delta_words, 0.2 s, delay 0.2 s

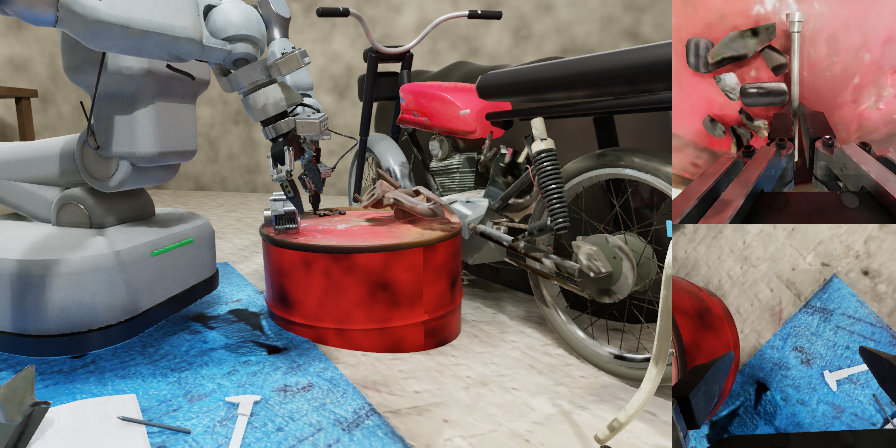R -41 119 816, 39 92 9, -28 21 -94, 101. L -63 236 1470, 9 100 -4, -79 5 -62, 7. Camera 267, 0 19 98, 100 0 0

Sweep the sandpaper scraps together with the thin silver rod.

R right 0 tipaway 0 open 1 L right 14 up 13 near 58 tipaway 2 tipleft 1 close 7
